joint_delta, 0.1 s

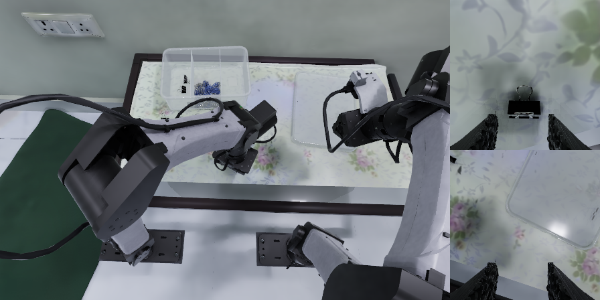R joints -26 72 70 -69 -16 -41, 256 -272 203, 41 12 -91, 30 -95 1, 38. L joints -46 106 67 -50 0 -23, 220 -33 29, 0 -1 -100, -42 -91 0, 39. Camera 6 -13 662, 38 1 -93, 3 -100 0

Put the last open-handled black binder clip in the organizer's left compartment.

R500500500500500500499 L501509488527498499501
